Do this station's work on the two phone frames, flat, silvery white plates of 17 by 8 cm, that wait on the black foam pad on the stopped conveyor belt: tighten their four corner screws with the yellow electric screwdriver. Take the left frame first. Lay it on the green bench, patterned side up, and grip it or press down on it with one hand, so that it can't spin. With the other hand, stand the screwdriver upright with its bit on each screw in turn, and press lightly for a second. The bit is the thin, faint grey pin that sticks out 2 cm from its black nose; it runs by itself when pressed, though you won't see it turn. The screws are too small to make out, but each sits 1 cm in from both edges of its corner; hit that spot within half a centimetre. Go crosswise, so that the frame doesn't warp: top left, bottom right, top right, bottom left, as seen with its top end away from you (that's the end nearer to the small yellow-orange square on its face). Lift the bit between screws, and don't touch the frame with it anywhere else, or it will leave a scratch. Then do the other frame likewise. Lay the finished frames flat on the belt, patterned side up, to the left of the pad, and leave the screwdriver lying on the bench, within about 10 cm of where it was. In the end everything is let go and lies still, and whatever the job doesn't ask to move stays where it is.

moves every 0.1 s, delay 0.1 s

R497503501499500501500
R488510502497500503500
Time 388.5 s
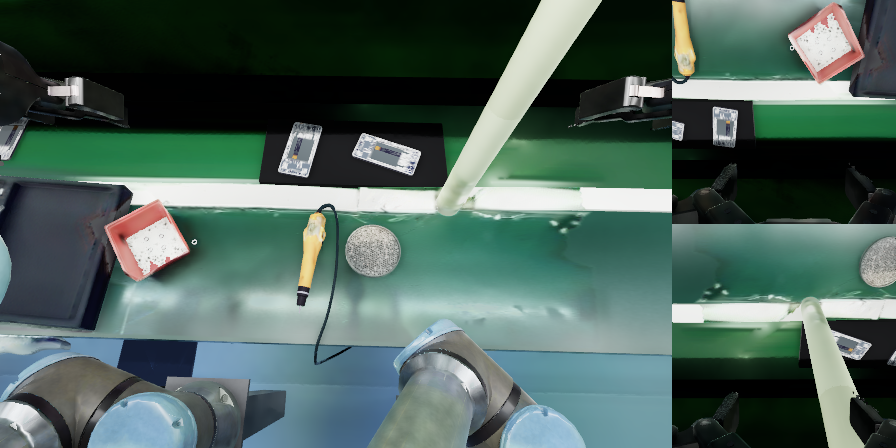C566 R585586324501587549400499503088 L425588328500589546400499503088

R474521504494499505500
R460532505490499507500
R449541503487499508500
R439548499484499508500
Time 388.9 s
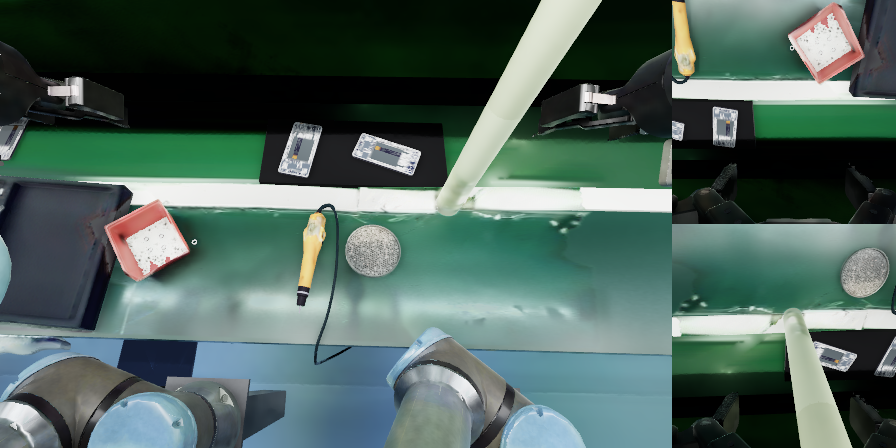C566 R574594325495591541400493503088 L425588328500589546400499503088

R433552493483499506500
R429553487481498503500
R429553479481499499500
R432551473482498496500
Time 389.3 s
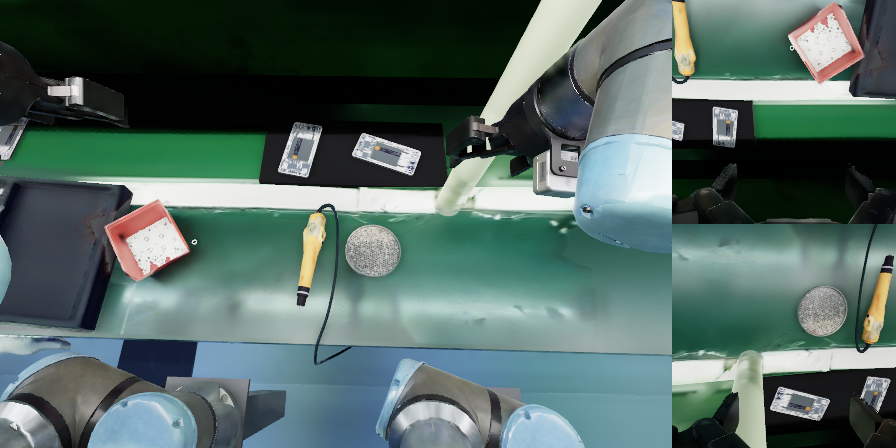C566 R550612322488597520401487504088 L425588328500589546400499503088

R439548468485499494500
R448542468488498493500
R458534469491499493500
R469526475493498494500
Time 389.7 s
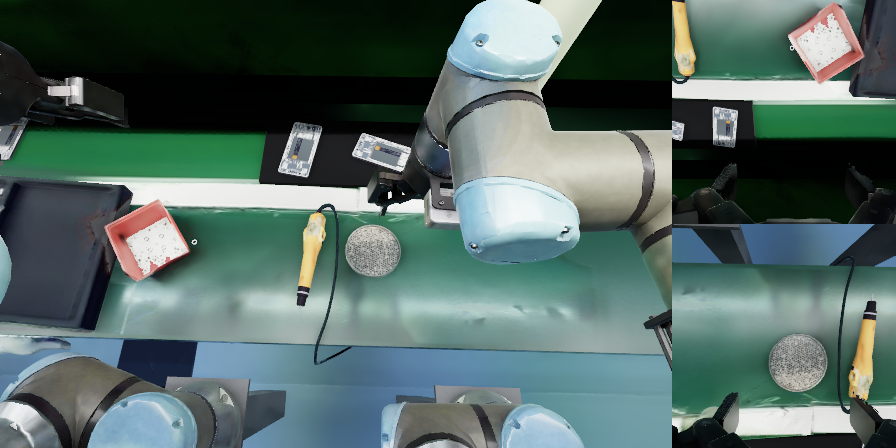C566 R529629311495600501400495503088 L425588328500589546400499503088

R482516484496499496500
R492507493
R498501499
R500500500
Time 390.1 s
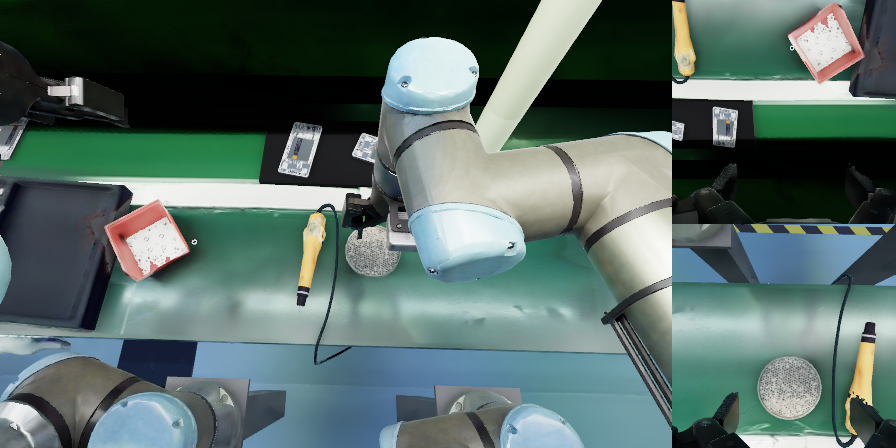C566 R522634306500600496400500502088 L425588328500589546400499503088

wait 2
R497502502499500500500
R490509506496501501500
R478518512492502502500
R467529517488503503500
R458539519485503503500
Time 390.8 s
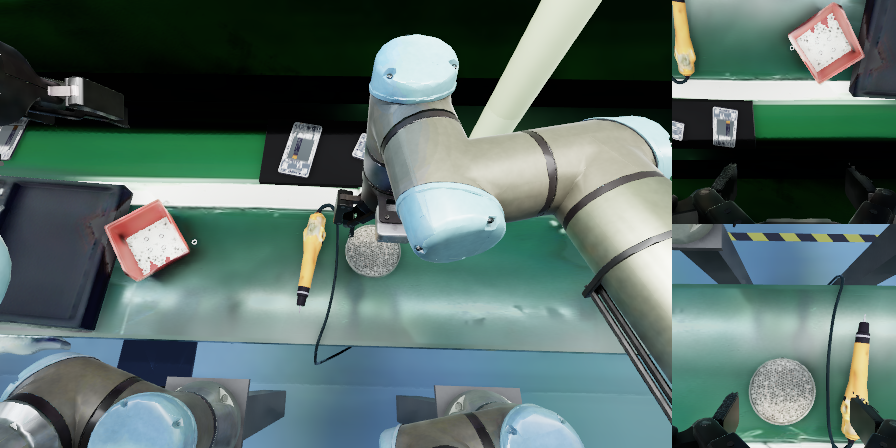C566 R517639308498599490400499504088 L425588328500589546400499503088

R453548517482503503500
R450555514481504502500
R451559510481505501500
R454560505482505500500
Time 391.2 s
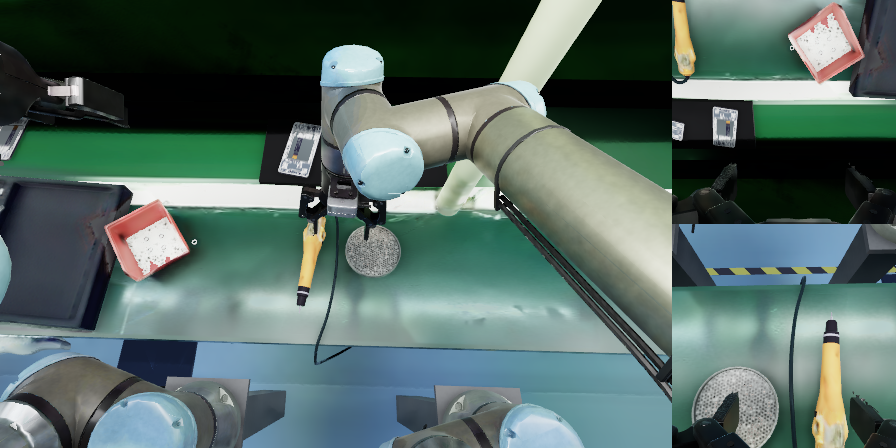C566 R501656314494595468400497509088 L425588328500589546400499503088

R460554501485504500500
R469544498488503499500
R480529497493502499500
R491514499496501499500
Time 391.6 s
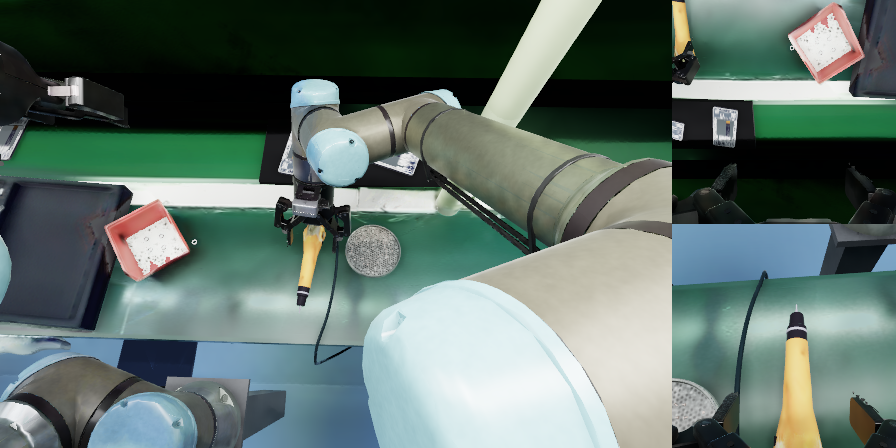C566 R487675315493587452401500514088 L425588328500589546400499503088

R497504500
hold
hold
hold
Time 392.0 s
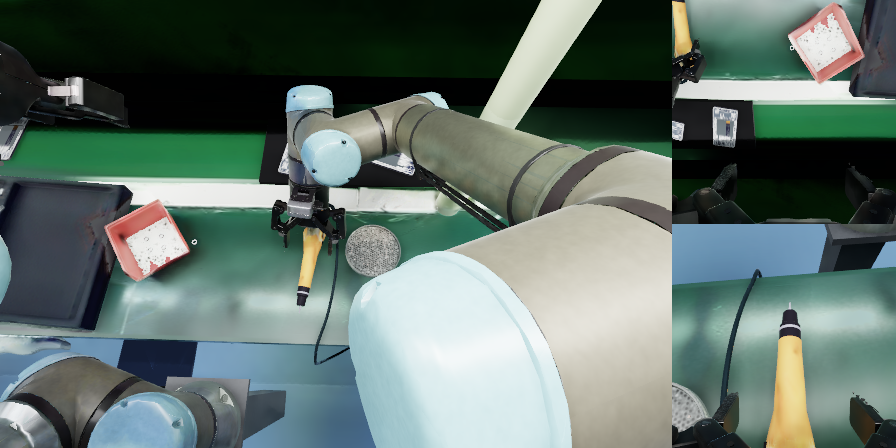C566 R486677314493586450401500514088 L425588328500589546400499503088

R500503498500500500477
R500506496500500500477
R500508495500501500478
R500508495500501500494
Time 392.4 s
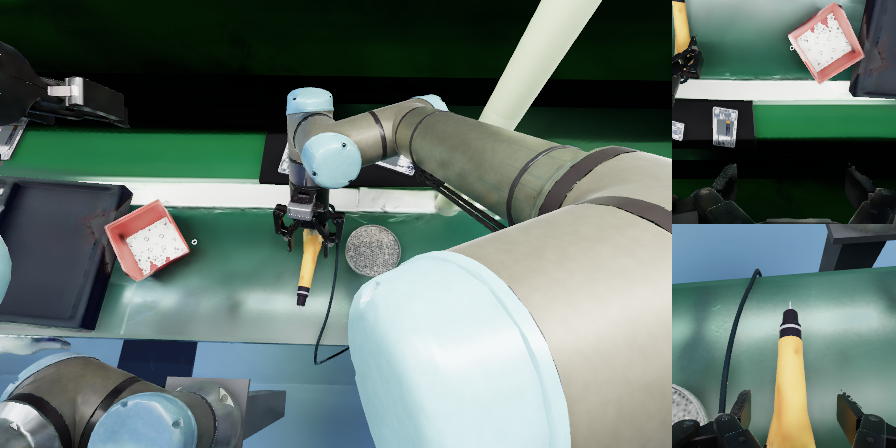C566 R486678314493586450401500515068 L425588328500589546400499503088

R500507495
R500507496
R500506496
R500506497
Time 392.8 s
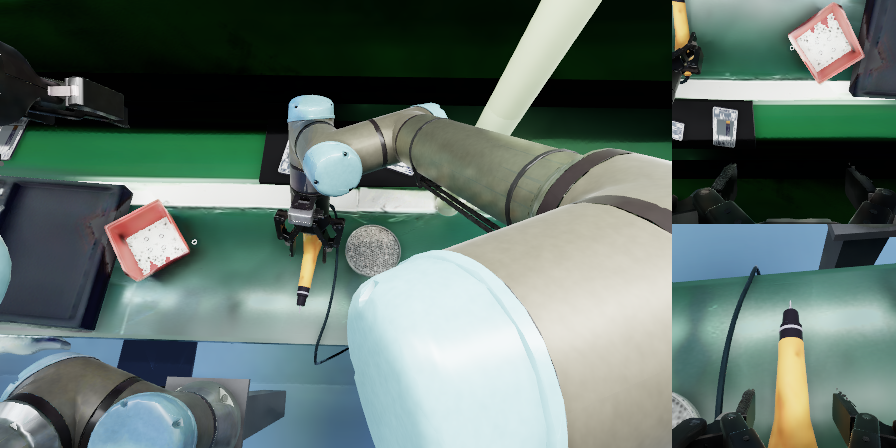C566 R486680312493587450401500515065 L425588328500589546400499503088

R500504497
R500504498
R500504497
R500504497
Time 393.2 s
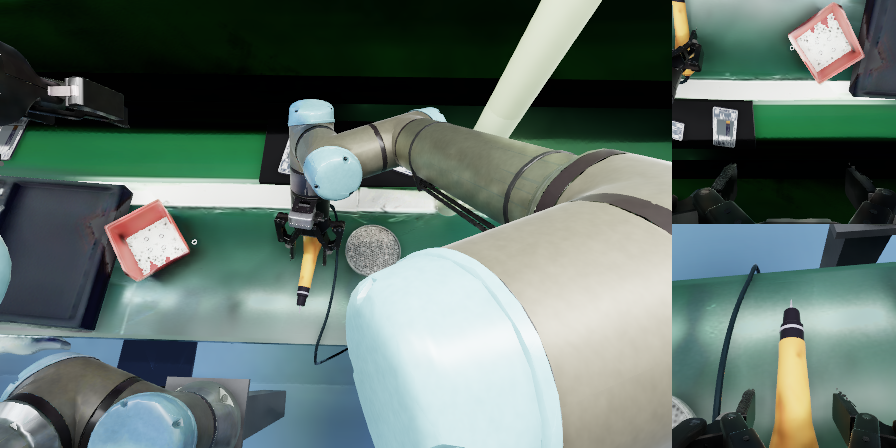C566 R486682311493587450401500515065 L425588328500589546400499503088

R499503497
R499503498
R499503498
R500503498
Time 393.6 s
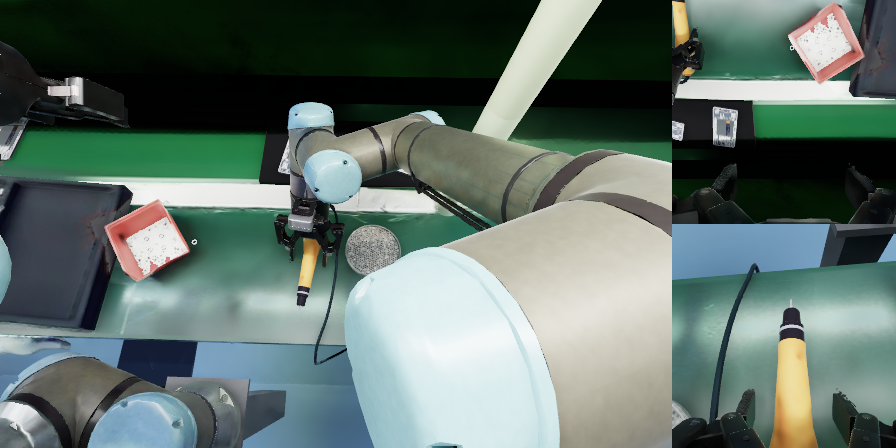C566 R486683311493587450401500515065 L425588328500589546400499503088

R500503498
R500503498
R500503498
R500503498
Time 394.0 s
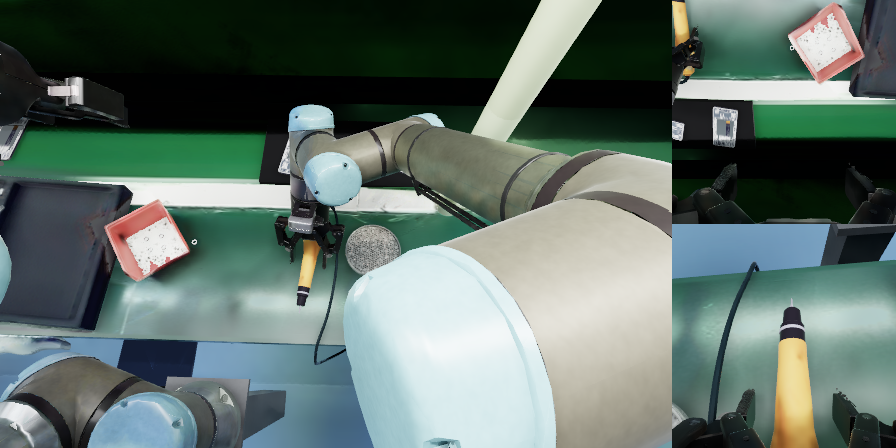C566 R486684310493587450401500515065 L425588328500589546400499503088

R500503498
R499503498
R499503498
R500503498
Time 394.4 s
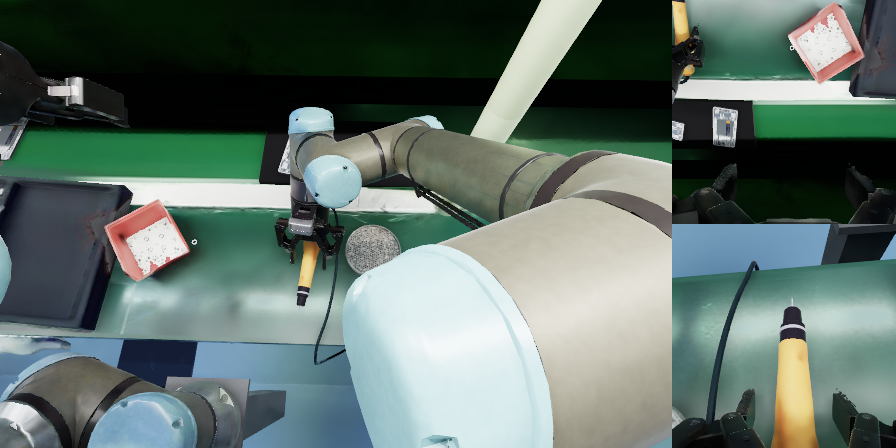C566 R486685310493587450401500515065 L425588328500589546400499503088

R500502499
hold
hold
hold
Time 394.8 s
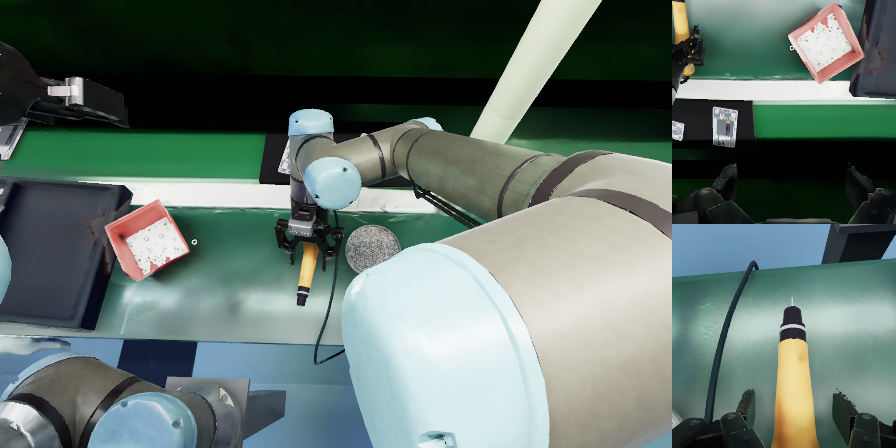C566 R486685310493586450401500515065 L425588328500589546400499503088

hold
R500500500500500500460
R500500500500500500460
R500500500500500500460
R500500500500500500460
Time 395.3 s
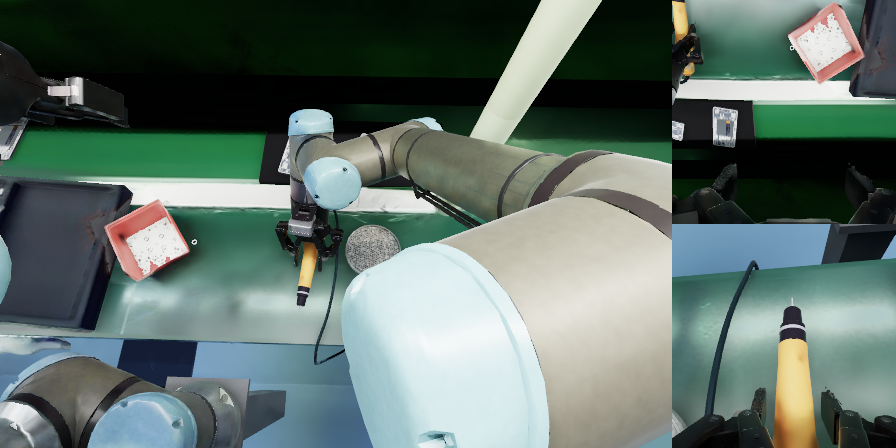C566 R486685309493586450401500515040 L425588328500589546400499503088

R500500500500500500468
R500500500500500500470
R500500500500500500470
R500500500500500500470
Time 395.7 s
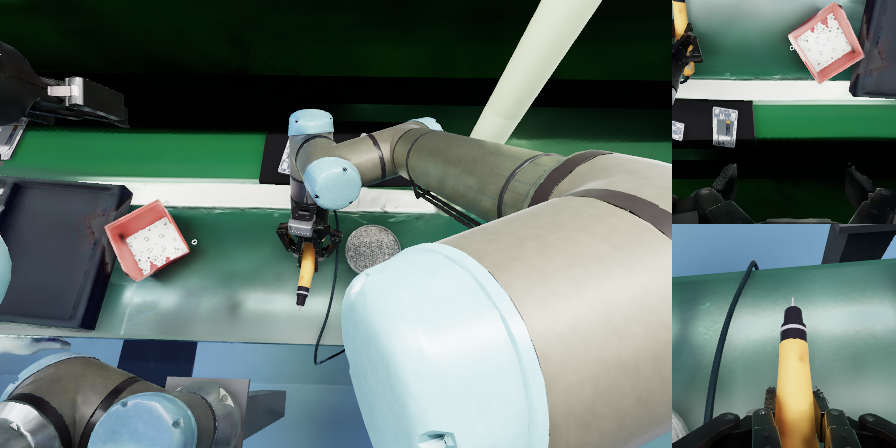C566 R486685309493586450401500515031 L425588328500589546400499503087

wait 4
R500484500505497503490
R501468500510493506490
R504462501514489508490
R507470502515488509490
R509481503516488509490
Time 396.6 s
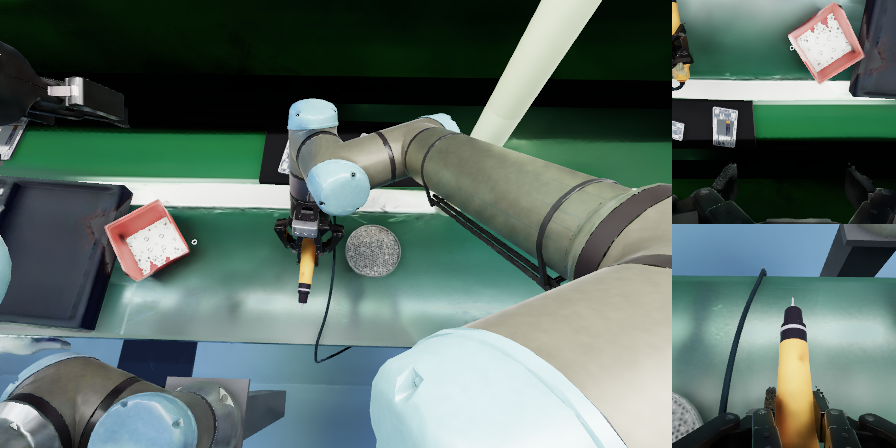C566 R486676310490591460400492506031 L425588328500589546400499503087

R510486503517488510490
R510489503517488509490
R511489502516487509490
R511489503516487509490
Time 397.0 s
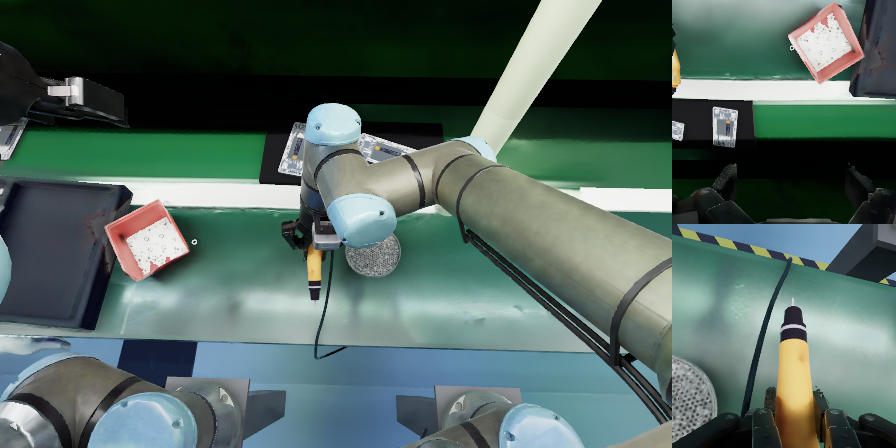C566 R490671311484596478403481488031 L425588328500589546400499503087

R512490503516487509490
R511489503516488510490
R511489503516488510490
R511489503516488510490
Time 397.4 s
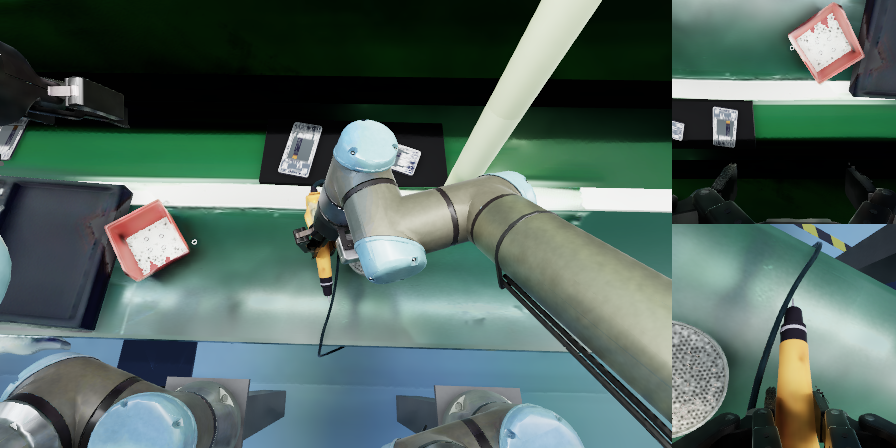C566 R494667312475597494409474468031 L425588328500589546400499503087

R511489503517488509490
R511489502517488509490
R511489502517488509490
R511489503516487509490
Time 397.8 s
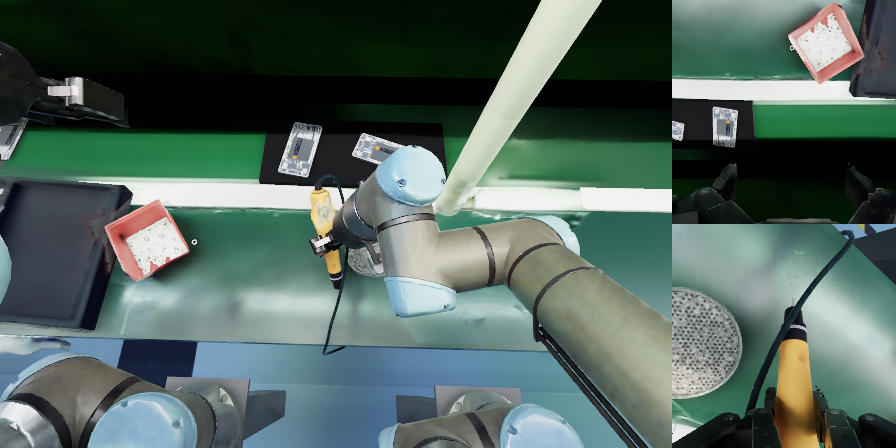C566 R497663312463593509418473449031 L425588328500589546400499503087

R511489503516487509490
R511489503516487509490
R511489502517488510490
R511488503517488510490
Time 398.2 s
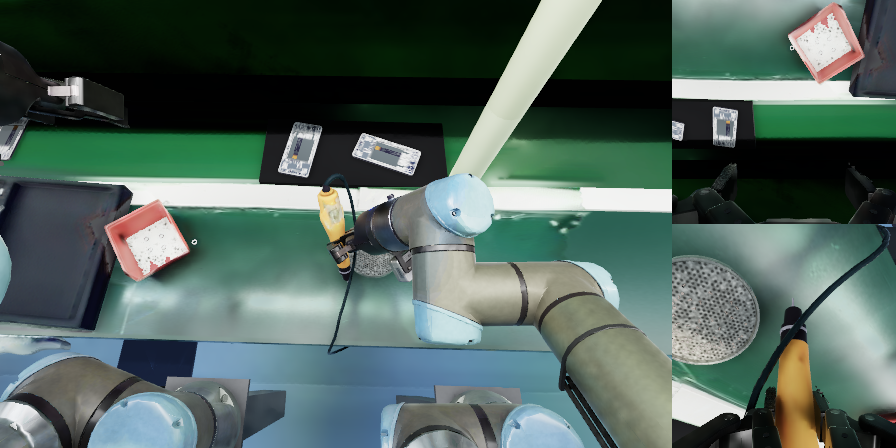C566 R501659313451585520431476431031 L425588328500589546400499503087

R511488502517488509490
R511488502516488509490
R510489502516488509490
R511489502516488509490
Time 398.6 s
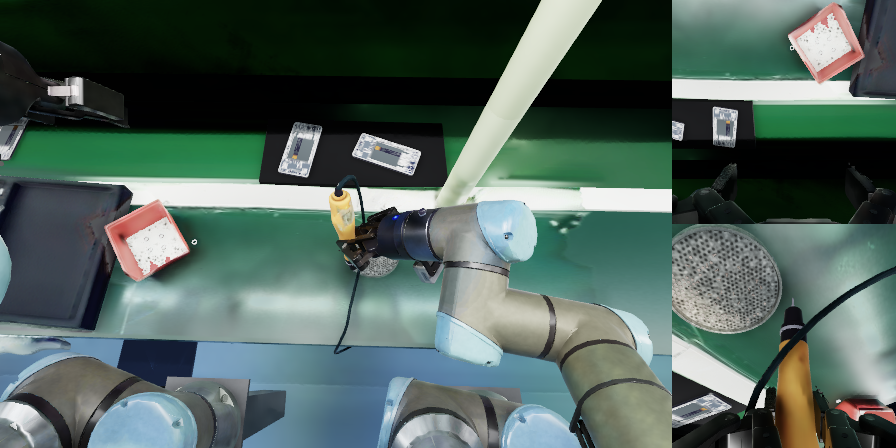C566 R505655314437573528445485418031 L425588328500589546400499503087

R510489502516487509490
R510489502515488509490
R509490502514489508490
R506493502509494505490
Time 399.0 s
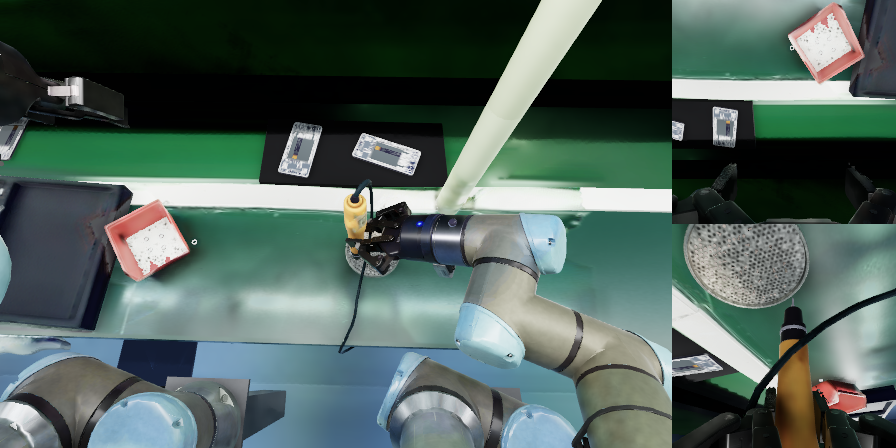C566 R509652314425559530460496408031 L425588328500589546400499503087

R503497501504498502490
hold
hold
hold
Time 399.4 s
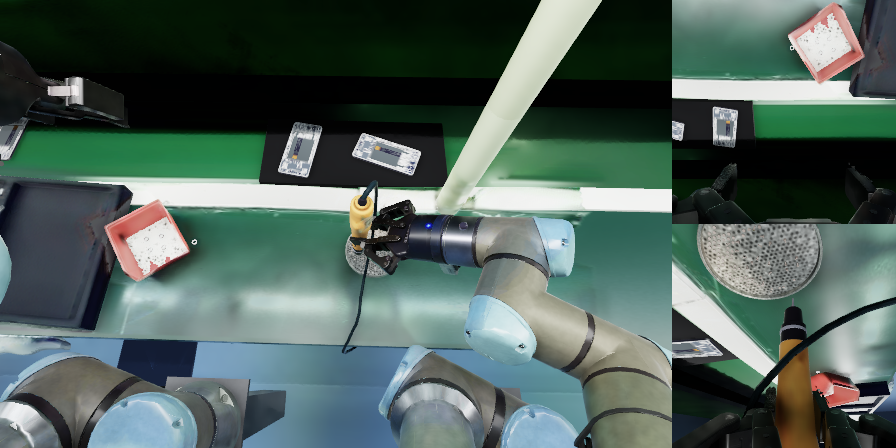C566 R510650315422555530464500407031 L425588328500589546400499503087

hold
L505509505498501500500
L517534518493502500500
L532571532486504500500
L544604537480505501500
